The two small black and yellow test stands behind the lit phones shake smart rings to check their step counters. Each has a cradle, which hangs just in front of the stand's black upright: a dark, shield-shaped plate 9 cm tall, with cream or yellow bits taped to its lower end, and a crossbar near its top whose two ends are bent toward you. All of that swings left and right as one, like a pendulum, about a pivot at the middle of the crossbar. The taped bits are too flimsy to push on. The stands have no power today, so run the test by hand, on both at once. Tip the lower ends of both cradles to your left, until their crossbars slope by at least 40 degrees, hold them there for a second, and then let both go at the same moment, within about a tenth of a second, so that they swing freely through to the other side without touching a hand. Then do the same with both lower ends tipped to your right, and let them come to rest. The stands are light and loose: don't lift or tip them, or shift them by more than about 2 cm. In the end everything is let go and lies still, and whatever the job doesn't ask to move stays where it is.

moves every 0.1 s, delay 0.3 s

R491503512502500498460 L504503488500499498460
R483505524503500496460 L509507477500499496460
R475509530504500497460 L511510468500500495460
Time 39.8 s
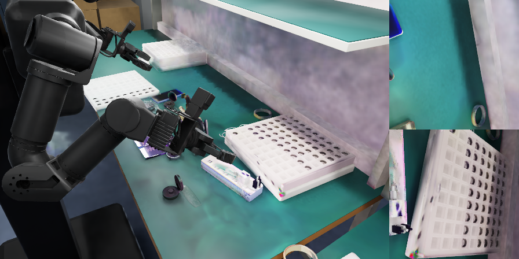C533 R525632425563561549562500421108e408615382 L455626581581556517518504402108e349618522

R475509530504500497460e461483501 L510510469500499495460
R475510530504500497460e464478493 L509511468499499495460e479487473
R474511529503499497460 L509511468499500495460e475485481
R473511530504499497460 L507512469500500496460
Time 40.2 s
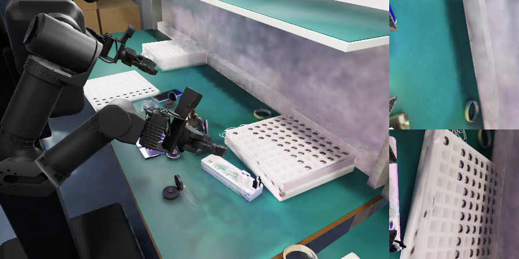C533 R519633434567554551561499421067e398613386 L459628573584551520520505402067e347618512

R474512530504500497465 L509512468499499496465
R474513530504500498477e485479483 L509512467499499496477e481485490
R474512531504500498492e493481476 L510512468499500495492e479485499
R473512530503498497500 L509514467500500496500
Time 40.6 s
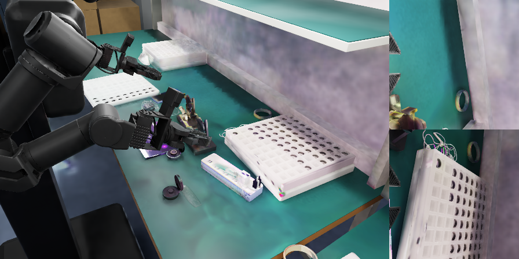C533 R511635446571546553561498421016e385605385 L463631562587544522522504403016e339613502

R473511531504498497500 L509513467499500496500
R474511530504499497500e502493488 L509511467499500496500e489492504
R475510531504500497500e508497485 L509511469500499496500e489494511
R476510530503499497500 L509511469500500496500
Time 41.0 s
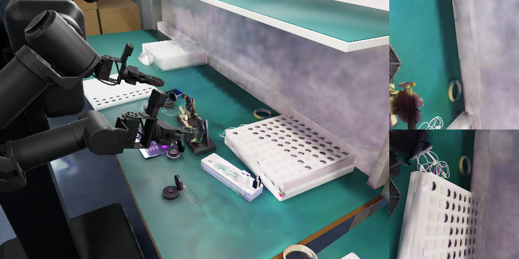C533 R503637457573540555561499421000e381599380 L467634552589538524524503403000e334608499

R484506520 L506509479
R488504516502499499500e514504489 L504507484499500498500e496500516
R490502514502500498500e519505485 L505504485500500497500e495501523
R489504516502498498500 L506505483
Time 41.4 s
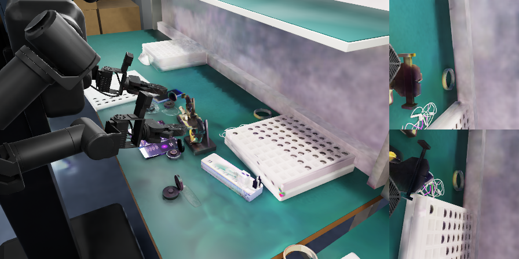C533 R494641469575533557561499420000e382598377 L471638539592532525526502403000e331606500

R491503513502499498500 L505504487500500498500
R493503509e514505493 L504502491e500502517
R494502508e517505491 L502503492e499502524
R495500509501499499500 L503501493500501499500
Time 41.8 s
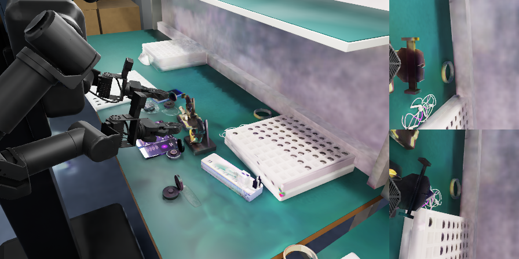C533 R490642474576529558561500421000e387600374 L473640534592529525526501403000e330606505

R496501507 L503501493
R497502505501500499500 L502502494500500499500e501502512
R497500505e511504496 L502501495e501502515
R497501504e513504494 L502502495500501499500
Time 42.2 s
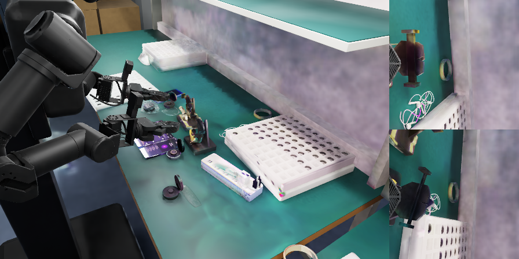C533 R488642477576528558561500421000e390601372 L474640531593528526526501404000e330607510

R498500504 L502500497
hold
hold
hold
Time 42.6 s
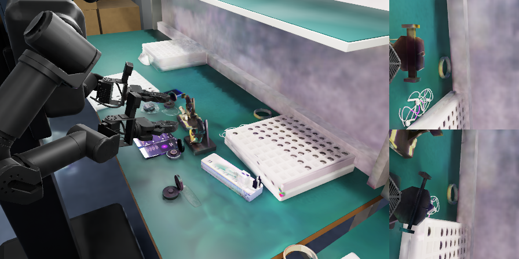C533 R486643479577526558561500420000e393602371 L474641529593526525526500404000e330608513

hold
R515501498500503499500 L515499497
R530501495500506499500 L529498495500501500500
R533499494500506499500 L532495495
R533498494500506499500e517513507 L532495495501502499500e529518514
R535499494500507499500e521515507 L535496494501503499500e532518518
